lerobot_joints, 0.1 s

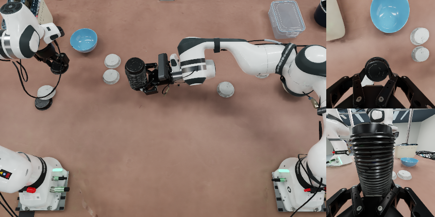R joints -6 95 79 -99 56 186 -151, 409 151 80, -1 97 -26, 100 1 -1, 84. L joints -22 5 19 -142 -3 146 9, 474 508 104, 0 -1 -100, -17 -99 1, 74. Camera -97 15 1034, 36 1 -93, 0 -100 -1
{"right_j1.pos": -5.6, "right_j2.pos": 94.9, "right_j3.pos": 78.9, "right_j4.pos": -98.5, "right_j5.pos": 56.3, "right_j6.pos": 185.7, "right_j7.pos": -151.0, "right_grip.pos": 95, "left_j1.pos": -22.3, "left_j2.pos": 5.0, "left_j3.pos": 18.9, "left_j4.pos": -141.9, "left_j5.pos": -2.8, "left_j6.pos": 145.9, "left_j7.pos": 9.3, "left_grip.pos": 83}

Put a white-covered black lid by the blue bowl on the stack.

{"right_j1.pos": -5.6, "right_j2.pos": 94.9, "right_j3.pos": 78.9, "right_j4.pos": -98.5, "right_j5.pos": 56.3, "right_j6.pos": 185.7, "right_j7.pos": -151.0, "right_grip.pos": 82, "left_j1.pos": -24.9, "left_j2.pos": -1.6, "left_j3.pos": 17.2, "left_j4.pos": -144.0, "left_j5.pos": 1.4, "left_j6.pos": 141.3, "left_j7.pos": 1.3, "left_grip.pos": 38}
